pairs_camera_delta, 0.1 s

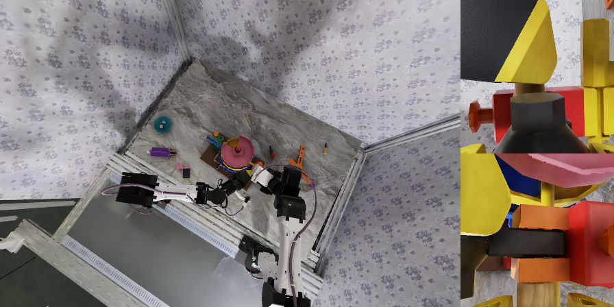R 141 89 754, -30 -31 90, 54 -84 -11, 25. L 84 87 756, 83 -51 21, -7 27 96, 48. Camera 942, 0 -23 -97

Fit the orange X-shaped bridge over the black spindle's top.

R: position x=+0 y=-1 z=-3 rotation rx=+0.4 ry=+0.1 rz=-0.2 grip=-1 | L: position x=+0 y=+0 z=+0 rotation rx=+0.0 ry=-0.1 rz=+0.0 grip=-1
